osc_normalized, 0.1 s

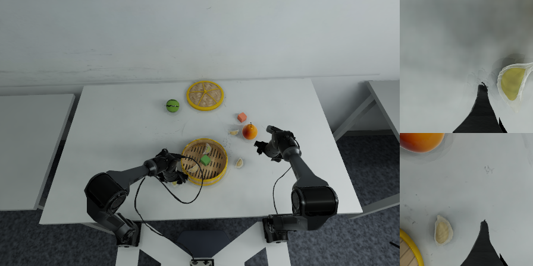R 285 -297 103, 19 -1 -98, -49 -87 -8, 54. L 204 124 30, -1 0 -100, -17 -99 0, 53. Camera -130 -6 996, 52 0 -86, -2 -100 -2

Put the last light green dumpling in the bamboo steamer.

[0.000, 0.000, 0.000, 0.000, 0.000, 0.000, -0.08, 0.000, -0.001, -0.019, 0.002, 0.001, 0.009, -0.08]
